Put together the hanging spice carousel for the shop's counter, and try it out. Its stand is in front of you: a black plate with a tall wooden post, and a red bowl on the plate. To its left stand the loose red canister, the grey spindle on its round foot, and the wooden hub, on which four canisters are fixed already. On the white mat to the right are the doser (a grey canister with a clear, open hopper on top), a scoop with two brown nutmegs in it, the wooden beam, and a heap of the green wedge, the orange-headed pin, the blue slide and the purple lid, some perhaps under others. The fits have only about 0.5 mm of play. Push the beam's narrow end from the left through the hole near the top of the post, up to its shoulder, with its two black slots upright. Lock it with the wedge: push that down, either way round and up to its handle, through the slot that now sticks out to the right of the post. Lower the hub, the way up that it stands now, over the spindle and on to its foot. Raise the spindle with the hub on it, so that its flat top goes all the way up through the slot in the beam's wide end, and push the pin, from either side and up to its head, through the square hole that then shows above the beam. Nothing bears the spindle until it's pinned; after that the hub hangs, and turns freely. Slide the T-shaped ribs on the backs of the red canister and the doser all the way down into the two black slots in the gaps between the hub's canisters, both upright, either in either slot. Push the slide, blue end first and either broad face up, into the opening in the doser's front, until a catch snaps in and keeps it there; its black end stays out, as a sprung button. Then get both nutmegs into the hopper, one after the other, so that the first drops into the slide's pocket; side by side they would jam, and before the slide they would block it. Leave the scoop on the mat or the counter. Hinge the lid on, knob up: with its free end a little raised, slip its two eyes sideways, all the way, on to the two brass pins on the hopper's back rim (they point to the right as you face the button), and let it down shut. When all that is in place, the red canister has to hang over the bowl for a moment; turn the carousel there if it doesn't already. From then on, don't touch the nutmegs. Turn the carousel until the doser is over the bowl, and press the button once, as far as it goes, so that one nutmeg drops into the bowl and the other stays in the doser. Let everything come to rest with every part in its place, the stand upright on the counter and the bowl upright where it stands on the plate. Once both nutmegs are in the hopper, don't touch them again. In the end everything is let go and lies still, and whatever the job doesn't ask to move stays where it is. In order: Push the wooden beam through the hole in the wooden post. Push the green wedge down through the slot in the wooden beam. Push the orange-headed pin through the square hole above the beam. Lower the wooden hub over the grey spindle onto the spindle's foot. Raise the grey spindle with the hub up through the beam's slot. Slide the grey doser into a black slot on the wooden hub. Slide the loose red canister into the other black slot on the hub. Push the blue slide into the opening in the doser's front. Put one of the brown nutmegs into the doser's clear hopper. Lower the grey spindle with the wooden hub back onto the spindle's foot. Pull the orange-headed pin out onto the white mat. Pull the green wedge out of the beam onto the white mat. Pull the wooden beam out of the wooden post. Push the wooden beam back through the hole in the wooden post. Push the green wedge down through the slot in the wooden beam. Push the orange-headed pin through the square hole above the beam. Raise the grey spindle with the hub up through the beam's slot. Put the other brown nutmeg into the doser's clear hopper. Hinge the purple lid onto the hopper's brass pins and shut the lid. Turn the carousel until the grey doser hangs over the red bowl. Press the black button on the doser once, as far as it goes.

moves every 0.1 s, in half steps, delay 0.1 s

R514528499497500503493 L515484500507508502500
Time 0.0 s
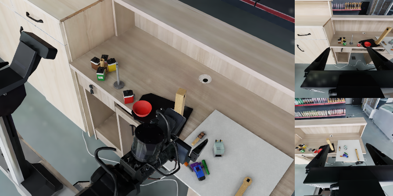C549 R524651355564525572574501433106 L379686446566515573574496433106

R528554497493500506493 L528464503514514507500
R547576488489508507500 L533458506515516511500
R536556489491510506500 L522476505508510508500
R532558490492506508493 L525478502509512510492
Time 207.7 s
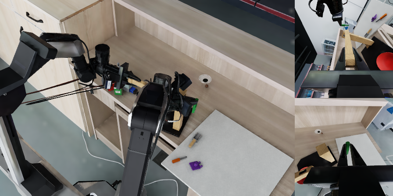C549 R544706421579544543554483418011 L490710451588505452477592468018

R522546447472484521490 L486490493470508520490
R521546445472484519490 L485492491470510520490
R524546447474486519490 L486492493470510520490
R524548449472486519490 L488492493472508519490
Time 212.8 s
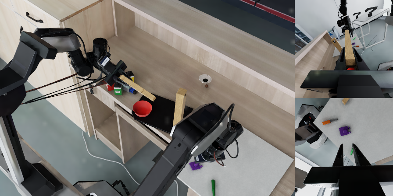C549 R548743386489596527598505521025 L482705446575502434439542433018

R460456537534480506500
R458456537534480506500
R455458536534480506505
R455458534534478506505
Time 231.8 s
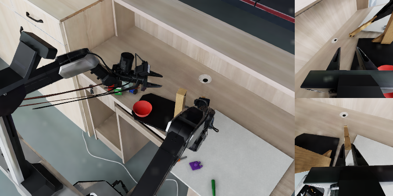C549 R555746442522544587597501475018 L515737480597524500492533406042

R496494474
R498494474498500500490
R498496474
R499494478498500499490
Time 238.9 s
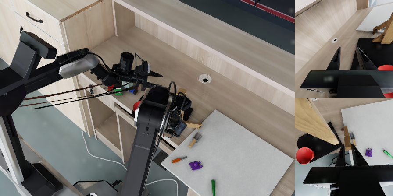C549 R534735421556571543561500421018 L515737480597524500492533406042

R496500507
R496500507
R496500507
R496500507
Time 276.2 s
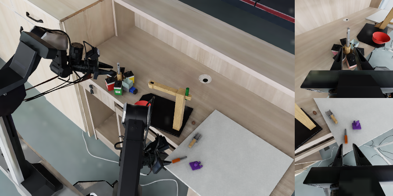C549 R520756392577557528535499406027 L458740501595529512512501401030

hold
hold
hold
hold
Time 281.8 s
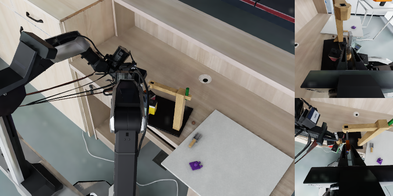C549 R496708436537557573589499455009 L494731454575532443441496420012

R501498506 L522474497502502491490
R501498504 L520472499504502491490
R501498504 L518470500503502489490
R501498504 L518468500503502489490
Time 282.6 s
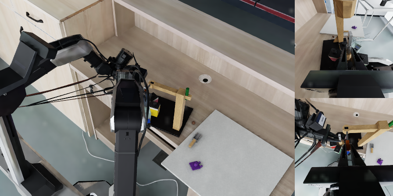C549 R496708437537557573589499455009 L497733453575533443441495420012

L509464502503502489490
L509464502504502491490
L506470500502502493490
L506478500500502494490
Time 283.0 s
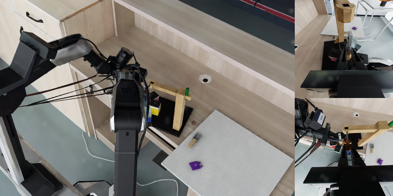C549 R496708437537557573589499455009 L497730453576531443440497420012

L504488501
hold
hold
hold
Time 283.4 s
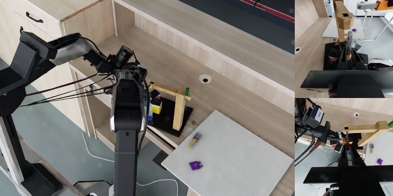C549 R496708437537557573589499455009 L498729453576530442440499420012

L503508497500500498490
L509516496499502494490
L516516492
L518516489
L513506493
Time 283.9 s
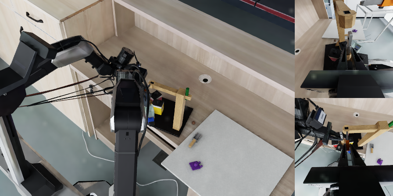C549 R496708437537557573589499455009 L500730452576527441439500421012

L514500497
L514502499
L516504496
L513502493
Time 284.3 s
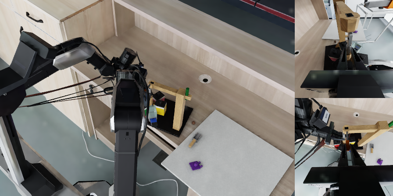C549 R496708437537557573589499455009 L503730451576527441439500421012

L513498493
L510498498
L504500501
L500504502
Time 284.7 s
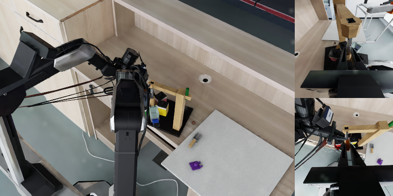C549 R496708437537557573589499455009 L505729450576527441439500421012

L500506502
L500506502
L500506502
L500504500
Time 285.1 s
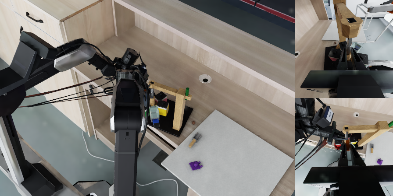C549 R496708437537557573589499455009 L505730450576527441439500421012

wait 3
L498498500
L498494500
L498492500
L500490500
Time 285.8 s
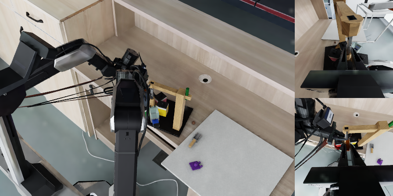C549 R496708437537557573589499455009 L505730450576528441439500421012

L500490500
L500492500
L498488500
L498484500
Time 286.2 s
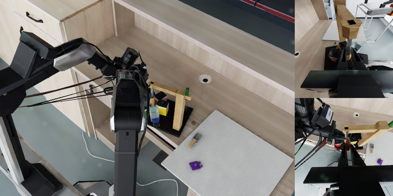C549 R496708437537557573589499455009 L505729450576528441439500421012

L500482500
L500482500
L500482500
L500484500
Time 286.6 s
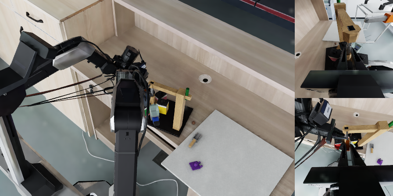C549 R496708437537557573589499455009 L505726450576528441439500421012

L500482500
L500480500
L500480500
L500478500
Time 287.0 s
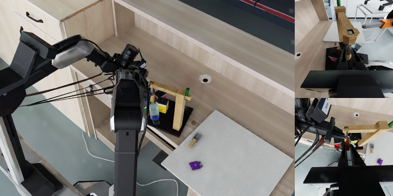C549 R496708437537557573589499455009 L504724450576528441439499421012

L500474500
L500478500
L500478500
L500482500
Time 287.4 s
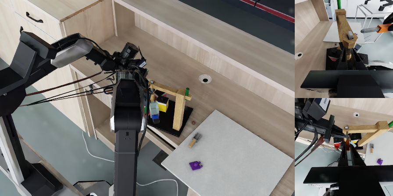C549 R496708437537557573589499455009 L505721451576528442439500420012

L500490500
L500496498
L500494500
L500494500
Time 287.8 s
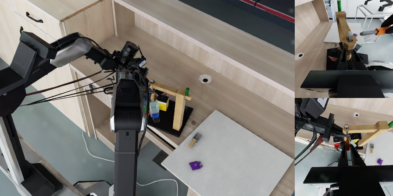C549 R496708437537557573589499455009 L504721450576528442439499420012

L500494500
L500496500
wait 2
R501504506
R505506511498498499491
R505508513
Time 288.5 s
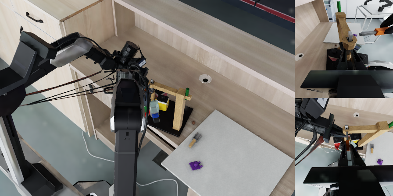C549 R496708438537557573590499456009 L504721450576528441439499421012

R507508511
R504506509
R504504509
R504504509
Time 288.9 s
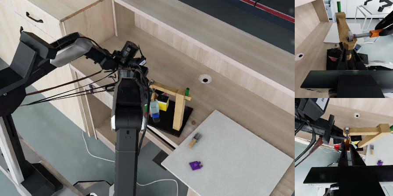C549 R497708440537557573590499456009 L504721450576528441439500421012

R503504505
R502504501
hold
hold
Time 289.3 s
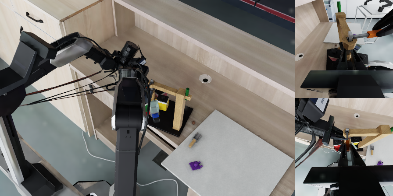C549 R498708441537557573590498456009 L504721450576528441439500421012

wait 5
R501500504
R501500506
R504500507
R504500509
R505500513500502500491
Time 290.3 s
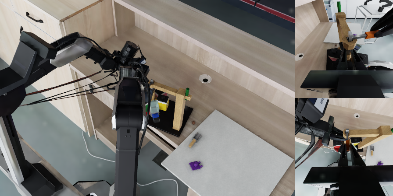C549 R498708442537558573590498456009 L504720450576528441439500421012

R505502511
R505502511
R505502513
R505500511
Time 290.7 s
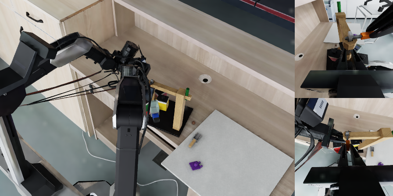C549 R499709444538558573589498455009 L504720450576528441439500421012

R504500509
R504500507
R501502504
hold
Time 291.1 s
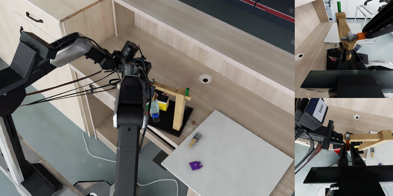C549 R500708446538558573589498455009 L504720450576528441439500421012

hold
hold
R500502500500500500514 L500500500500498502514
R500502500500500500513 L500500500500498500513
R500502500500500500510 L500504500500498502510
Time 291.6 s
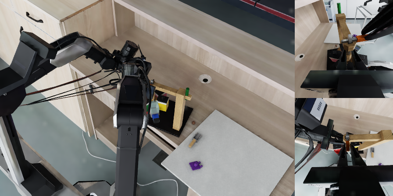C549 R500709446538558572589498455020 L505718451577527442439502420023

L497518497
L497514497
L498512499
R500486473500498500500 L484506508500500502522
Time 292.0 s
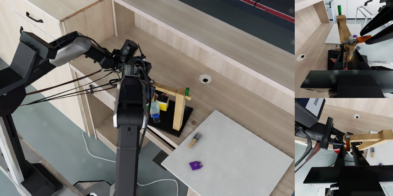C549 R500709446538558572589498455021 L505719451577527442439501420023

R499472447498496500500 L472498519500500502522
R501462438498496500500 L466496527501498504512
R519476444502492500500 L463510532502494508508
R535504444500490500500 L460520529503492512507
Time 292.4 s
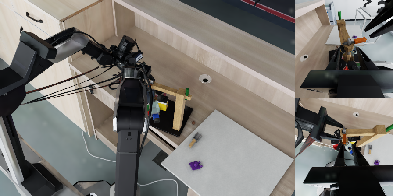C549 R500706437533559574592498460021 L501714454577526442440502420048

R550526436496492501500 L459524525505492513500
R538520453496494501500 L470522520502492510500
R539518457498494500500 L475526515503490512500
R541524457498490500500 L476534510504488516500
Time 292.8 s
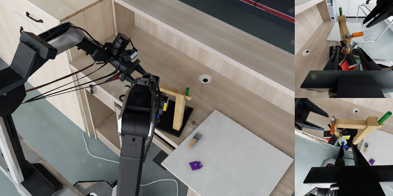C549 R506710428527560575595498468021 L496715456578531446443501418051

R552538446494492501500 L473536507505486519500
R539528459496496501500 L479530505503490514500
R541530467496496501500 L480528503503492514500
R545540472494490501500 L480534503504488516500
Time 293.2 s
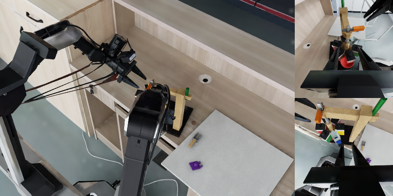C549 R513716421521562576597498475021 L493718457580538453449500414051

R557554465492490502500 L478536501504488517500
R544546470492494502500 L481532499501492514500
R547548480492494502500 L481530499501492514500
R551550489494490501500 L479534499502488516500
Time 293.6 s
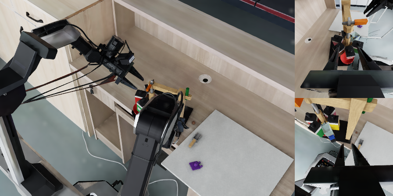C549 R521724417514565575599497483021 L491721458580545460455501411051

R562560491494490501500 L479534499502488518500
R545546491494494501500 L483530496501492514500
R544548493495496503500 L483528498501494512500
R547552499495490503500 L481530499501492514500
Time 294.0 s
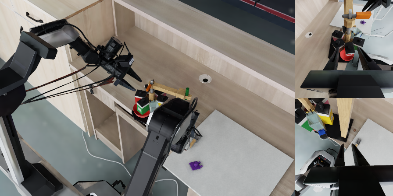C549 R530732416509566575600497491021 L489723458579551466460501408051

R559562498494490501500 L481532499501490514500
R546550495494494501500 L483526498501494512500
R541550506495494503500 L485526498500496510500
R542552518495490503500 L485524500500494510500
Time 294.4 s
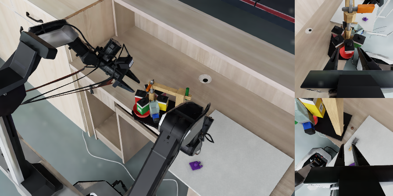C549 R539740416503568573600498498021 L487724459578554470464501407051

R551558524494490501500 L483526498501494512500
R536548514494496501500 L485524498499496511500
R526542529497498503500 L489522499498498509500
R518542549497496503500 L489522499498498507500
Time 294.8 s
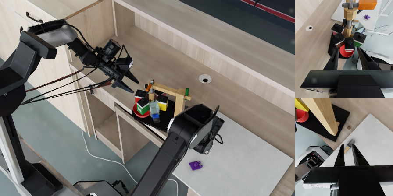C549 R547748421499570571600499503021 L487725458578557472465501406051

R521542561498494500500 L489522499500496506500
R509536545498494500500 L489522499498496509500
R501530539 L489520499498498509500
R499524537 L494514500
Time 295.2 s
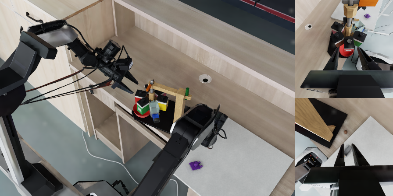C549 R551754429497570571600499505021 L485727458576558473466500406051

R500518539 L496510501
R498516533 L496508501
R496516526 L498506500
R497514519 L498504500
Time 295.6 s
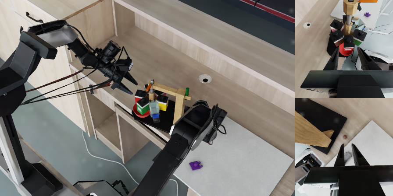C549 R552756436497570572600499506021 L485727458576559473467500406051

R496512517
R496510517
R496508517
R496508516
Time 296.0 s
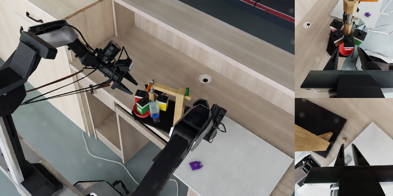C549 R552757438497570571600499506021 L485728458576559473467500406051

R495508514 L498502500
R496504509
R493504506
R495502503
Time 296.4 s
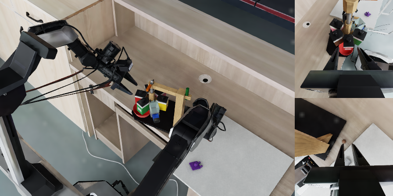C549 R552758440496570571600499506021 L485728458576559473467499406051

R495502503
R495500503
R495500503
R495500503
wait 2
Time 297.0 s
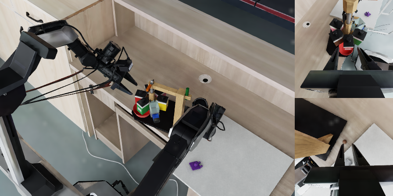C549 R552758440496570571600499506021 L485728458576559473467499406051

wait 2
R498506507 L507516496502496500500
R495510512 L513530493
R491514513 L513538486499496502500
R492514508 L509530487
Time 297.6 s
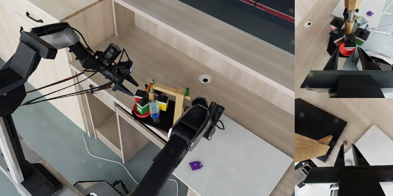C549 R551759442497570571600499506021 L486731458577559475469501405051

R494514510 L512514491
R495514512 L514506497
R493514512 L514504497501498498500
R492514508499498502500 L514502497
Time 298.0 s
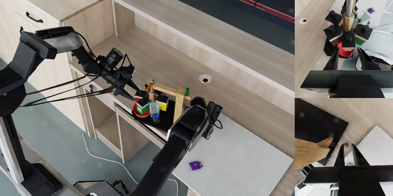C549 R550761444497570571600499506021 L487735457576560476469500405051

R495514505 L511504495
R499512502 L509506496
R498512500 L508502498500498500460
R498512500 L506498499500498500460
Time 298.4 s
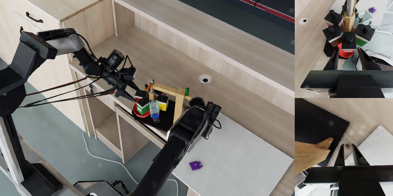C549 R550763445496571571600499506021 L489737456576560477470501405045

R500506500 L506494499498500499462
R500502500 L506494499498500499467
R500500502 L506494499500500498467
L504494499500500498467
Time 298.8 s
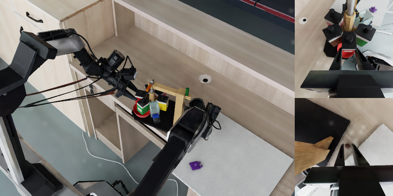C549 R550764445496571571600500506021 L489737456576561477471500404034

L504496499
L504498499
hold
hold
